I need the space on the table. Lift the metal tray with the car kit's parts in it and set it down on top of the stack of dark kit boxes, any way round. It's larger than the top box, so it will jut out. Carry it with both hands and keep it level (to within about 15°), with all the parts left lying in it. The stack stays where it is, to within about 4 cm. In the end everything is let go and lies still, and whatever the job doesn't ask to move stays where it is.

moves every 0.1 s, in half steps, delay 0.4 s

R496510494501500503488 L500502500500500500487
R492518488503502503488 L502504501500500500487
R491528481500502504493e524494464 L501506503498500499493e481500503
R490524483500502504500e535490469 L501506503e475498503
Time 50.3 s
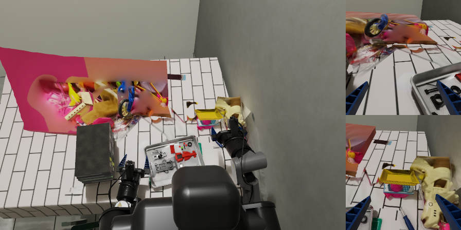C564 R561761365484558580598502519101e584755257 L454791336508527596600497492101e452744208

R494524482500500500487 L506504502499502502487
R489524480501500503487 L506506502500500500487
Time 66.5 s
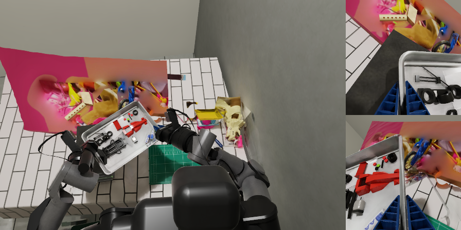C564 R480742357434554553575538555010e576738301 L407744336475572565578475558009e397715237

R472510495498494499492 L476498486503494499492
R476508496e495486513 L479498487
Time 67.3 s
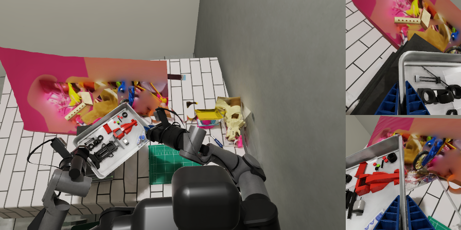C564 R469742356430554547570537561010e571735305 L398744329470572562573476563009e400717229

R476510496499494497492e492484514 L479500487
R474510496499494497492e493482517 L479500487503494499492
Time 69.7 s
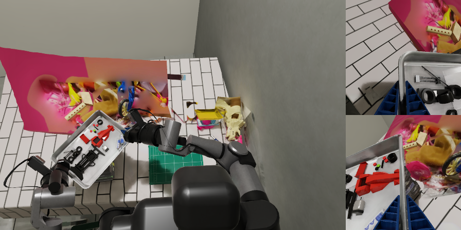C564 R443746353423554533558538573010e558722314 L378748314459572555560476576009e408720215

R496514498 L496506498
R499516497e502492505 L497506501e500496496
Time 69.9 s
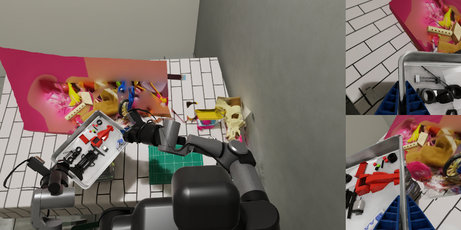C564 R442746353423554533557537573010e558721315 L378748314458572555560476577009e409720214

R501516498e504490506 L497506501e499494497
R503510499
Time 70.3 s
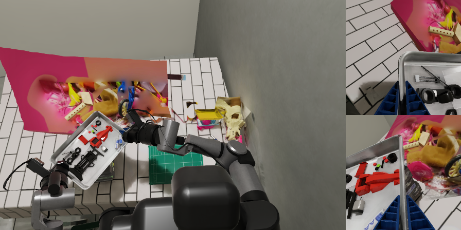C564 R441748353422554532556538574010e558721315 L377750313458572555559475577009e410721213

R503508499
R503508499
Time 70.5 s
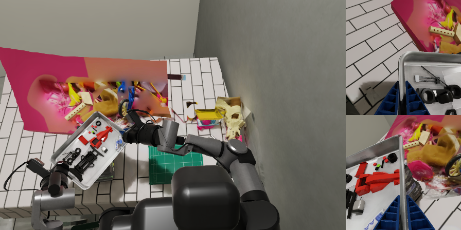C564 R441748353422554532556538574010e558720315 L377750313458572555558475577009e410720213

R503508499
R502506501
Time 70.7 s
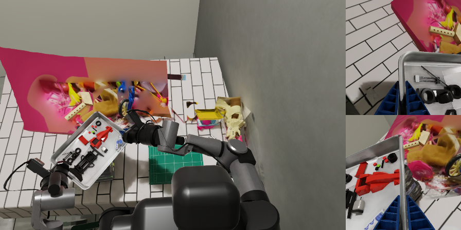C564 R441749353422554532556538574010e558720315 L377750313458572556558475577009e410720213

R502504501
hold
hold
R500502500501500498526 L500500500500500500526
R500502500501500498526 L500500500500500500526
R500500500500500500519 L499500497497498501518
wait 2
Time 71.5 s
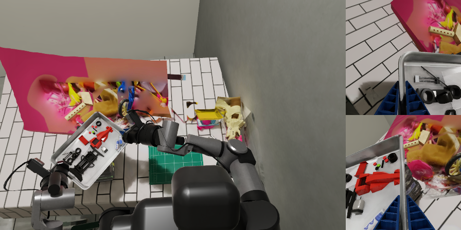C564 R441749353422555532556537574013e558720315 L377750313458572556559474577012e410720213

hold
hold
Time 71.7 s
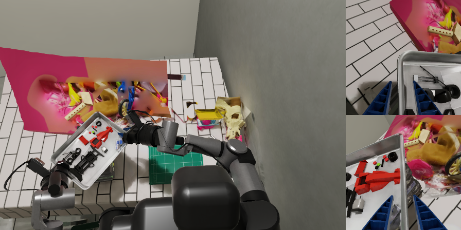C564 R441749353423555531556537574033e558720315 L377750313458572556559474577032e410720213

R502488505 L497490497
R505476509 L496478494
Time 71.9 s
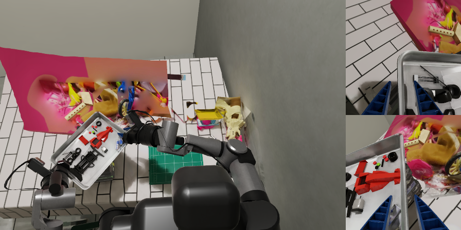C564 R441749353423555531556537574034e558720315 L377750313458572555559475577033e409720213

R508470512 L493468495
R507470509 L494470493
R504478506 L495480496
R504478506 L495480496
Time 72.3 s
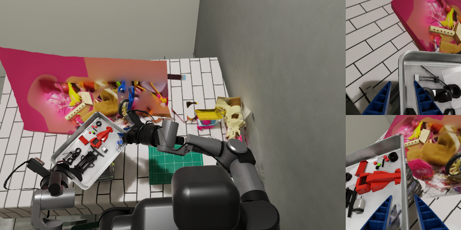C564 R441748353423555531556537574034e558719316 L377749313458572555558475577033e409719213

R508474508 L496474494
R507468509 L494470493
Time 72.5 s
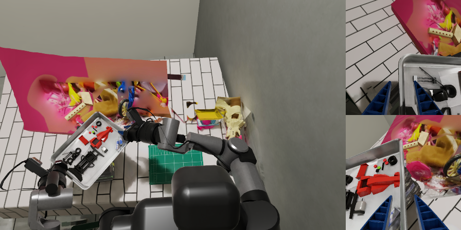C564 R442746354423555531557537574034e558718316 L377746312458572555558475577033e408718214

R506468511 L492470494
R507470509 L492470494
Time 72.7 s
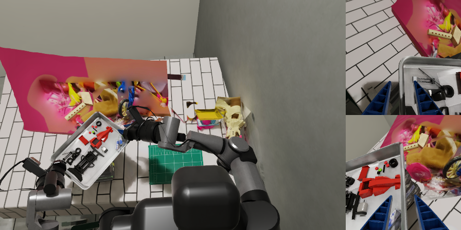C564 R442744355423555531557537574034e559716317 L376744312458572555558475577033e408717214

R507472509 L492472492
R504482506 L495484496
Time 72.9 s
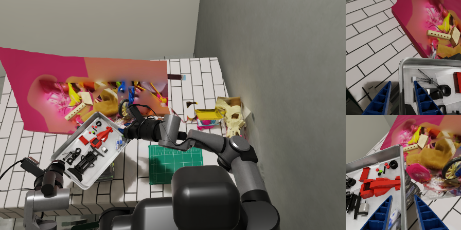C564 R443741356423555531557537574034e559715318 L376741311458572555558475577033e407716214

R499492502 L496496498
hold
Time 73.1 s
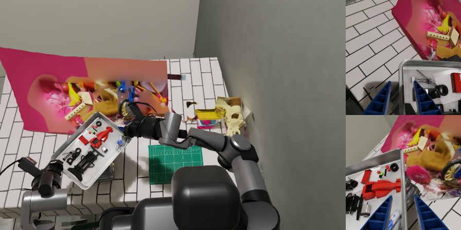C564 R444738356423555531556537574034e559713318 L376738311458572555559475577033e406715214

hold
hold
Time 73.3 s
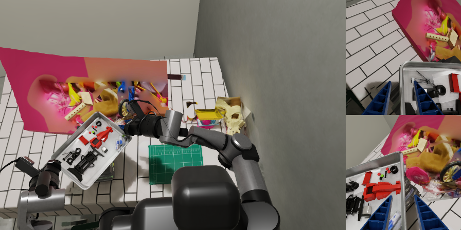C564 R444736357423555531556537574034e560712319 L375736310458572555559475577033e405714214

hold
hold
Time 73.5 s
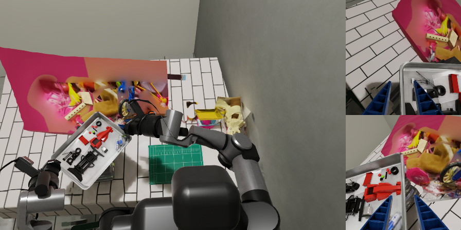C564 R444736357423555531556537574034e560712319 L375736310458572555559475577033e405714214

hold
hold
